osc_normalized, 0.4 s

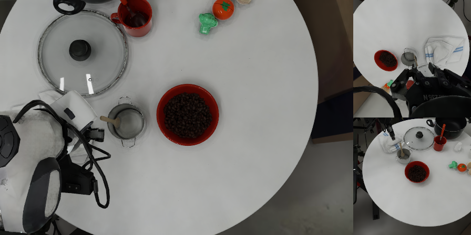R 478 9 187, 14 -8 -99, -23 97 -11, 42. Camera 478 -192 979, 12 3 -99, 30 -95 1

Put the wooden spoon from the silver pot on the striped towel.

[0.073, -0.009, -0.084, -0.002, -0.010, 0.009, 0.01]
